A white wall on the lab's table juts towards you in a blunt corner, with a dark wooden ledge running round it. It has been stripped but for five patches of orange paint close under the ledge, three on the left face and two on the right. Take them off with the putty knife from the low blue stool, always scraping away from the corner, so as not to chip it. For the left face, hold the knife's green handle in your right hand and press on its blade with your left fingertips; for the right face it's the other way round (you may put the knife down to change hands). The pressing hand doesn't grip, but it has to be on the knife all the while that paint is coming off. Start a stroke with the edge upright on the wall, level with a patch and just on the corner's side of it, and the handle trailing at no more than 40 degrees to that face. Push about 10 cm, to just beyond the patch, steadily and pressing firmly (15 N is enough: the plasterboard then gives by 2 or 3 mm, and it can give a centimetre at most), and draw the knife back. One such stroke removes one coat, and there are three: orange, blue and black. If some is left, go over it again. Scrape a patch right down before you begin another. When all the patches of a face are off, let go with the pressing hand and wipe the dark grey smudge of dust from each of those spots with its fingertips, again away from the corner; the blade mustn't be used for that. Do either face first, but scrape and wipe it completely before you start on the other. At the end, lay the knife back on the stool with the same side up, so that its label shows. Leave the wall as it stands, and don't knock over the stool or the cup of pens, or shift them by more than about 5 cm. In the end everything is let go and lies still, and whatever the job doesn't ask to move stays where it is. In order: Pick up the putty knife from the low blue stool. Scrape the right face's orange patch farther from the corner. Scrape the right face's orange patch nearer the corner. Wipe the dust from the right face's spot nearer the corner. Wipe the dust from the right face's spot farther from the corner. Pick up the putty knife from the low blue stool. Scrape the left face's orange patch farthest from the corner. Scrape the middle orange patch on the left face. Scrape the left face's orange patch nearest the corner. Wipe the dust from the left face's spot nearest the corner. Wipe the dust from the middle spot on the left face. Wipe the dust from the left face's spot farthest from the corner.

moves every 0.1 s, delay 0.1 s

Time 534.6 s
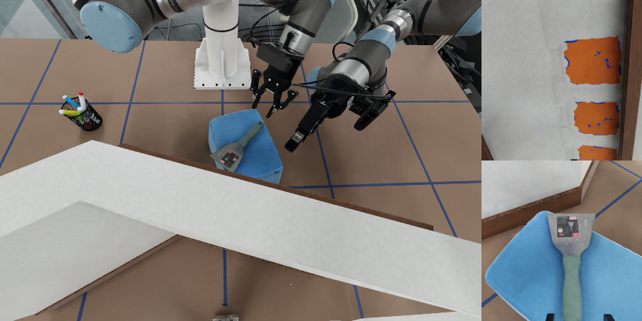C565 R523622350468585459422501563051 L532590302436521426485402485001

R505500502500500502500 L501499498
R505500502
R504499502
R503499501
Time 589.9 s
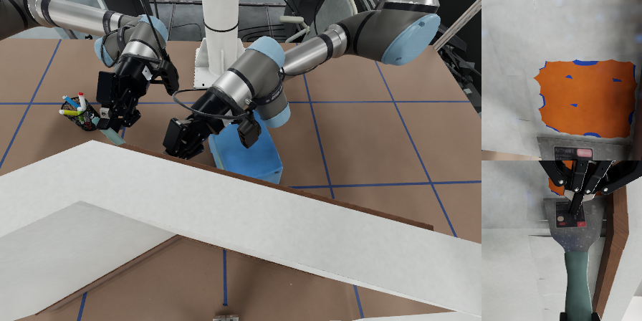C565 R440588307489500401500400500027 L469588289435521427486402484001

R494500501 L493499501
R494500501 L494499501
R495499501 L494500501
R495499501 L495500501
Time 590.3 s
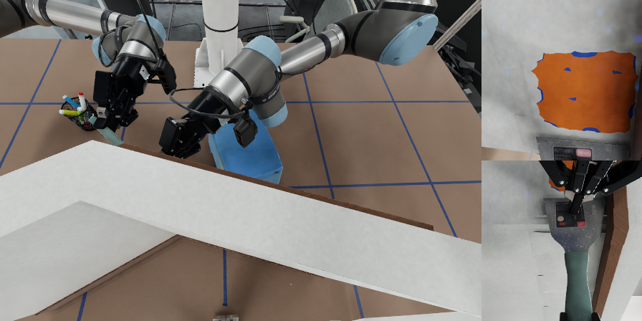C565 R438588308489500401500400500027 L467588289435521427486402484001

R496499501 L495500501
R497500501 L496500501
R498500499 L497500499
L499500498
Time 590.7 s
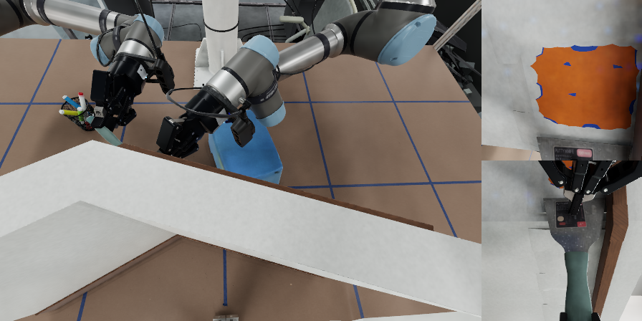C565 R437588308489500401500400500027 L466588289435521427486402484001

R500500498 L499500497
R500500497 L500499497
R500500496 L500499496
R500500495 L501498496
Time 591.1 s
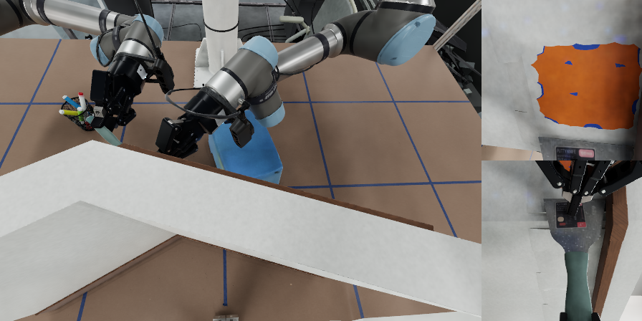C565 R437588308489500401500400500027 L465588289435522427485402484001

R501500495 L501498495
R501500495 L502498495
R501499496 L502497495
R501499497 L501497496
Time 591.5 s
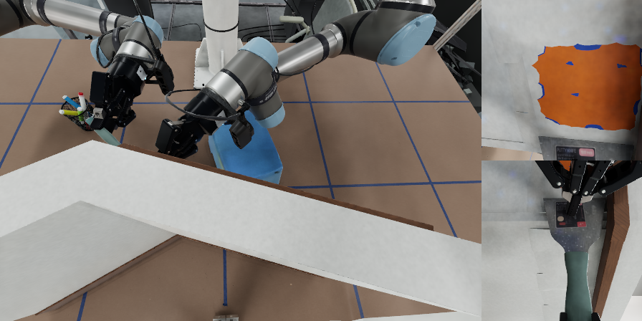C565 R437588307489500401500400500027 L466589288435522427485402484001

R501499497 L501497497
R501499498 L501497497
L501497497
L501497497
L501497498
L501497498
L501497498
R503500498 L503497497
R505500497 L506497496
R511500496 L512497495
R516500495 L517498494
R520500494 L521497493
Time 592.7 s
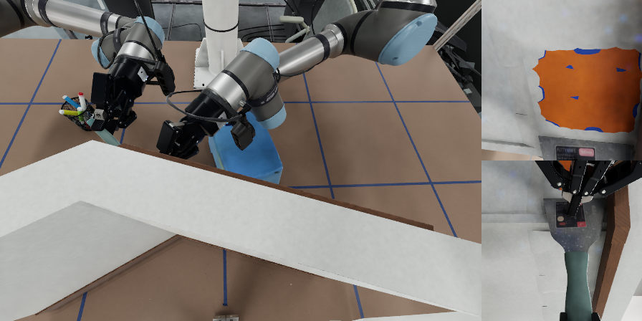C565 R438588306489499401500400500027 L466589288435522427485402484001

R517499494 L518498494
R519499494 L520497493
R519499494 L521497493
R521499493 L523497493
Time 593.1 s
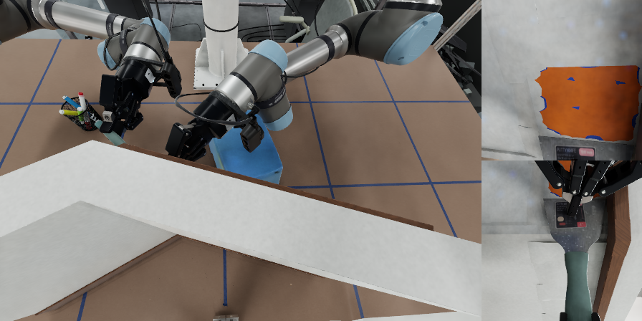C565 R442588305489500401500400500027 L471589287435522427485402484001

R518499494 L519497494
R519499494 L520497493
R519499494 L521497493
R521499493 L522497493
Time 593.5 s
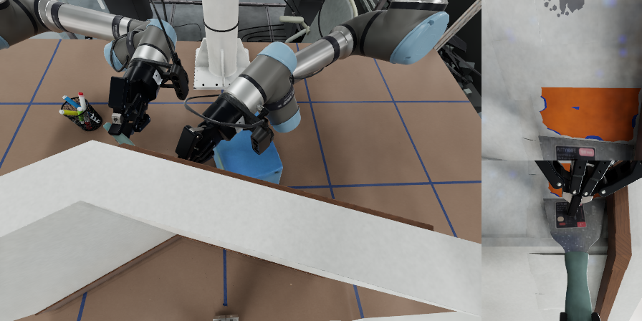C565 R447588304489500401500400500027 L475589285435522427485402484001

R517499494 L519497494
R518499494 L520498494
R519499493 L521498493
R521500493 L523498493
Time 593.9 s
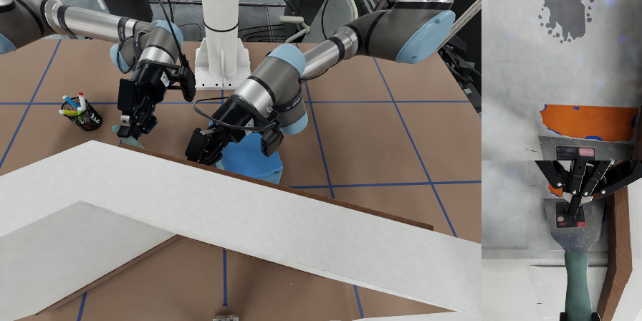C565 R451588303489500401500400500027 L479588284435522427485402484001

R518500494 L519498494
R519500494 L520498494
R519499494 L521498493
R521499493 L522498493
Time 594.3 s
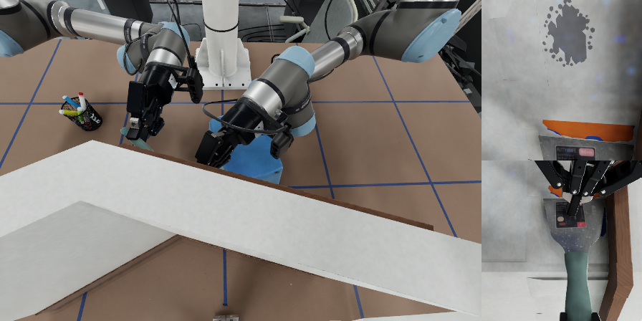C565 R456588302489500401500400500027 L484588283435521427485402484001

R517499494 L518497494
R515499498 L516497498
R512499503 L514498503
R503499505 L504498506
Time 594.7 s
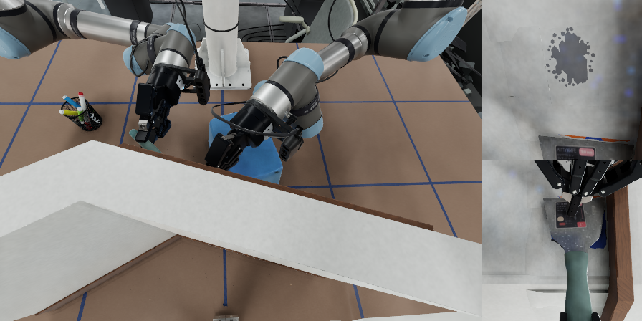C565 R460588301489500401500400500027 L488588282435522427485402484001

R495500507 L496498507
R487500508 L488499507
R482500507 L482500508
R479500507 L478499508
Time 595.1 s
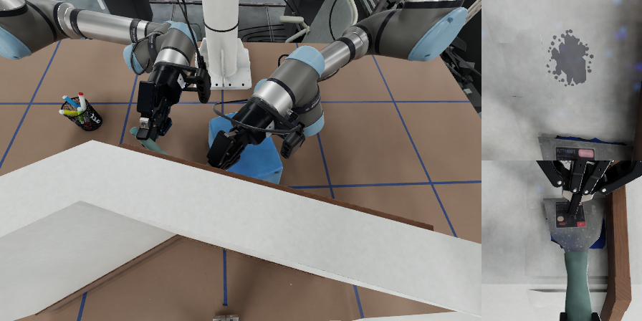C565 R459588302489500401500400500027 L488588284436521427485402484001

R477500507 L476498508
R477500507 L476499507
R476500507 L476500507
R480500506 L480500505
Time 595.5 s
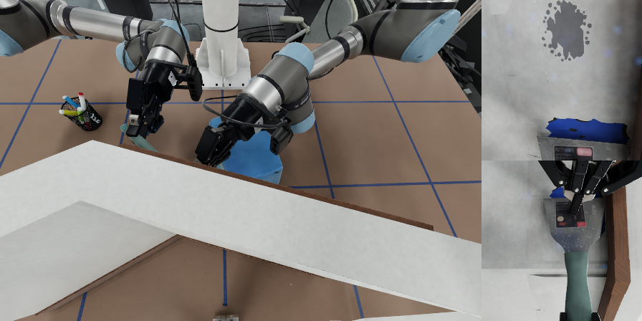C565 R454588304489500401500400500027 L483588285435521427486402484001

R480500505 L480500505
R480500505 L479500504
R479500505 L478500504
R477499505 L477500504
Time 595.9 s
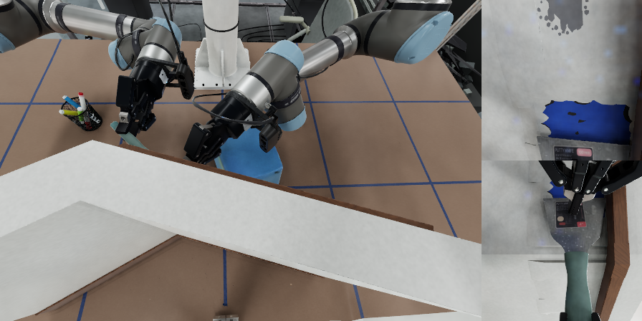C565 R449588305489500401500400500027 L478588287435521427486402484001

R477499505 L476500505
R476499505 L476500505
R476500505 L475499505
R476500505 L475499504
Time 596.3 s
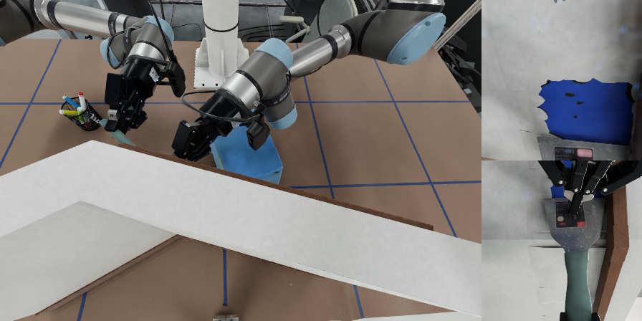C565 R443588307489500401500400500027 L472588288435521427486402484001

R480500504 L479499503
R486500501 L486500501
R493499498 L492500498
R498499496 L497500496
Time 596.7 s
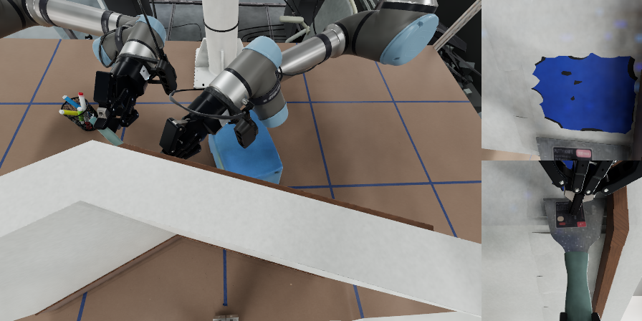C565 R438588308489500401500400500027 L467588289435521427486402484001

R501499494 L501500494
R507499493 L507499493
R513499492 L514498492
R519499492 L519497491
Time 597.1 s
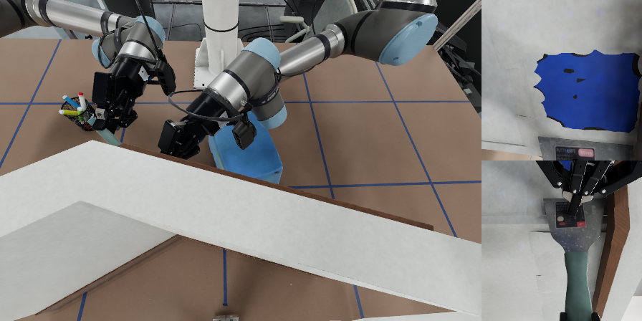C565 R438588307489500401500400500027 L467588288435522427485402484001

R517500494 L517498493
R518500494 L519498493
R519500493 L520498494
R521500493 L523498493
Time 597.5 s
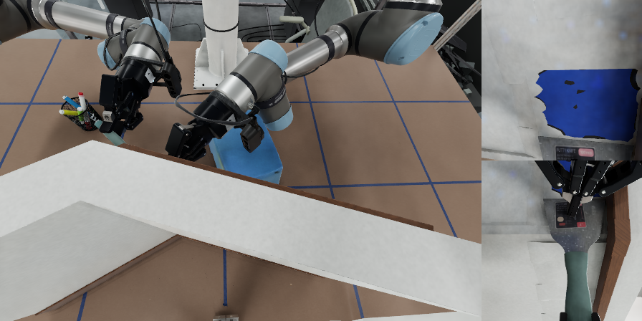C565 R442588305489499401500400500027 L471588286435521427485402484001

R518500494 L519498494
R519500494 L520498494
R519500494 L520498494
R521499493 L522498493
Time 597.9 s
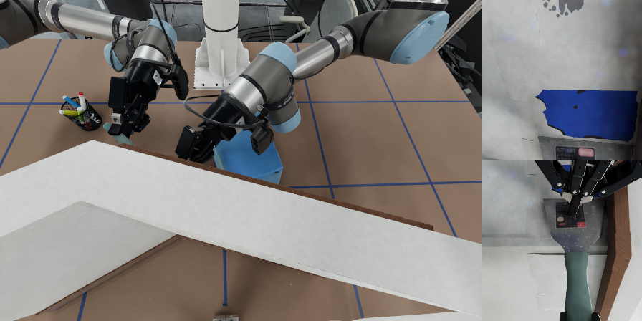C565 R447588304489499401500400501027 L475588285435521427485402484001

R517499494 L518498494
R518499494 L520498494
R519500494 L521498494
R521500493 L523498493
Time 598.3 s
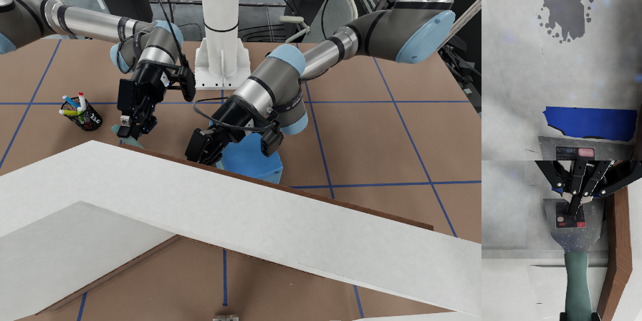C565 R451588303489500401500400500027 L479588284435521427485402484001

R518500494 L519498494
R519499493 L520498494
R519499493 L521498493
R521499493 L522498493
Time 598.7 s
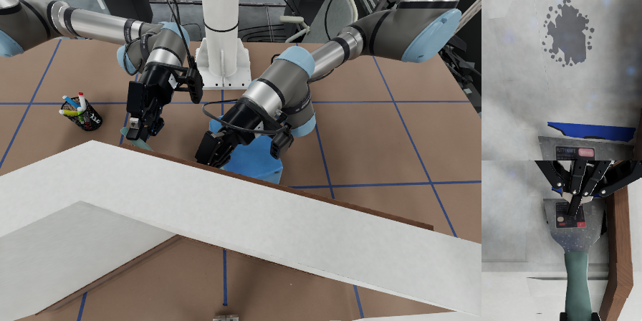C565 R456588302489500401500400500027 L484588283435521427485402484001

R517499494 L518498494
R515499499 L516498499
R512499503 L514498504
R503499506 L504498506
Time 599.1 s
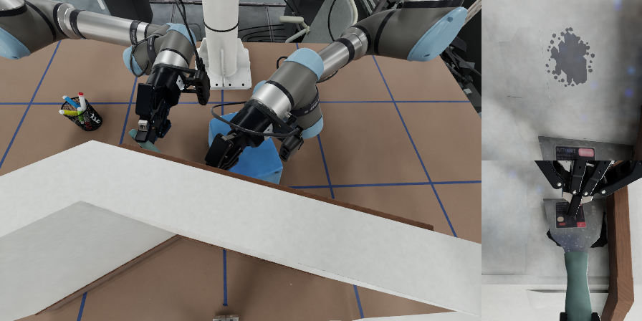C565 R460588301489500401500400500027 L488588282435521427485402484001

R495500507 L496498507
R487500508 L488499507
R482500507 L482500508
R479500507 L478499508
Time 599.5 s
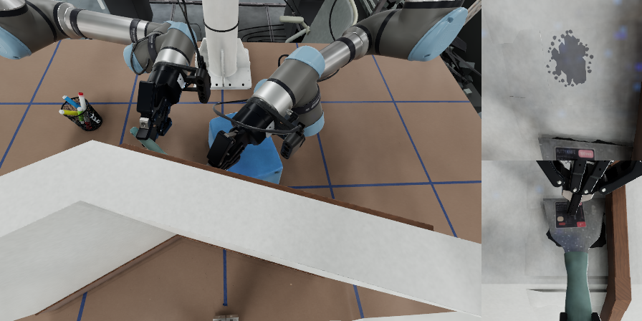C565 R459588302489500401500400500027 L488588283436521427485402484001

R477500507 L476498508
R477500507 L476499507
R476500507 L476500507
R480500506 L480500506
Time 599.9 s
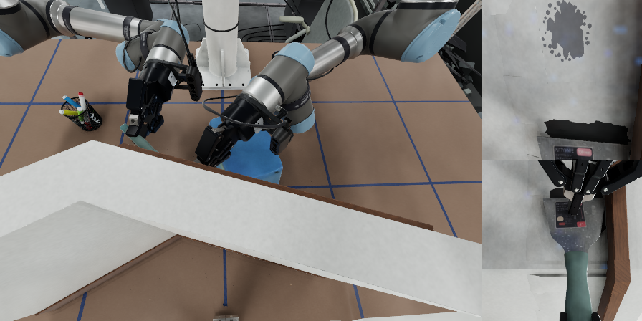C565 R454588304489500401500400500027 L483588285435521427486402484001

R480500506 L480500505
R480500505 L479500505
R479500505 L478500504
R477500505 L477500504
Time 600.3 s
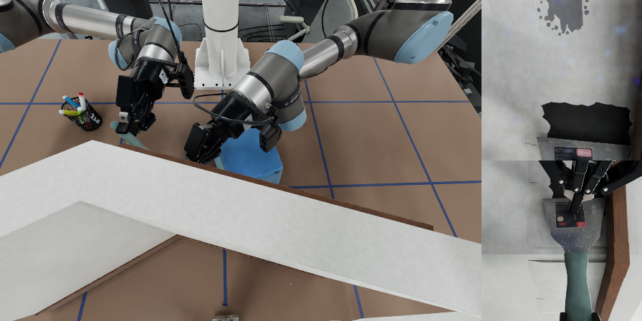C565 R449588305489500401500400500027 L478588287435521427486402484001

R477499505 L476500504
R476499505 L475500504
R476499505 L475500505
R476500504 L475499505
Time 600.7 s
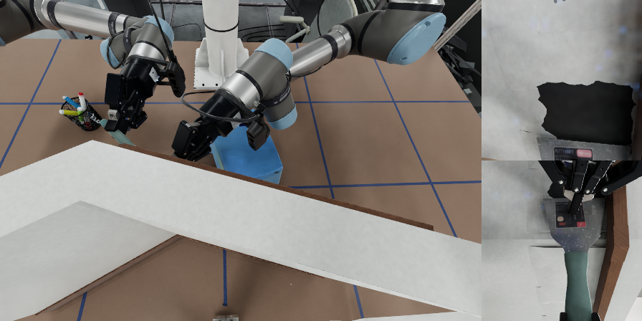C565 R443588307489500401500400500027 L472588288435521427486402484001

R480500504 L479499504
R486500501 L486499501
R492500498 L492500498
R498499495 L497500495
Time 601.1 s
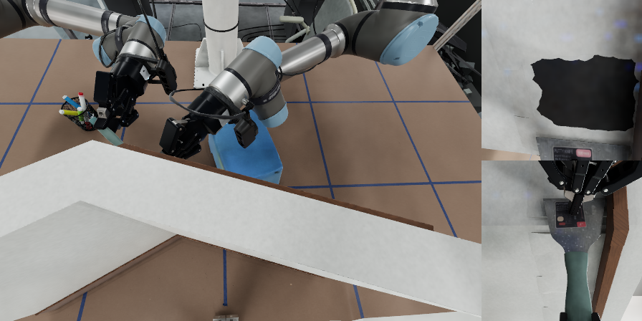C565 R438588308489500401500400500027 L467588289435521427486402484001

R501499493 L501500493
R507499492 L508499493
R514499492 L514498492
R519499492 L519497491
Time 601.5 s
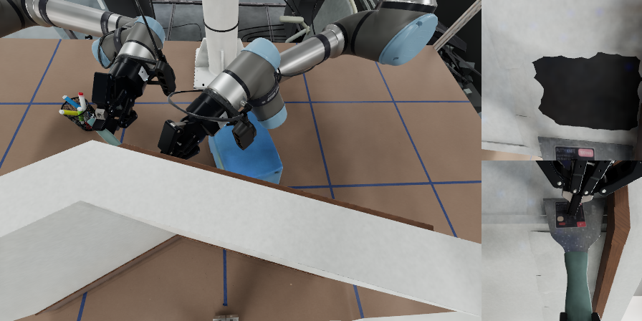C565 R438588307489500401500400500027 L467588288435522427485402484001

R517500494 L517498493
R518500494 L519498493
R519500494 L520498494
R521500493 L522498493
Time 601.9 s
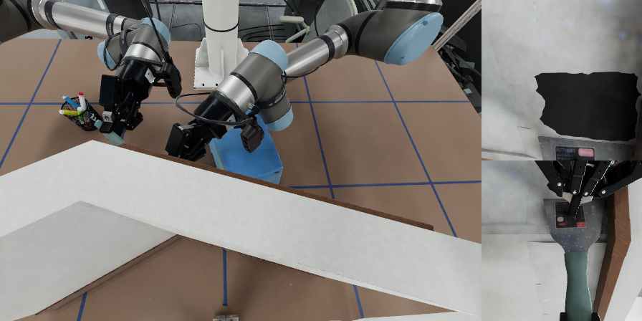C565 R442588305489499401500400500027 L471588286435522427485402484001

R518500494 L519498494
R519500494 L520498494
R519499494 L521498494
R521499493 L522498493
